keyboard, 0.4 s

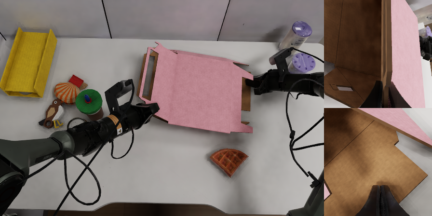R 307 849 476, -68 62 38, 68 35 64, 0. L -16 717 318, 68 47 56, 61 -78 -8, 2. Camera 863, 1 91 40, 100 -1 0

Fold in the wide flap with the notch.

R> d1 L> d1 r1 w13 x2
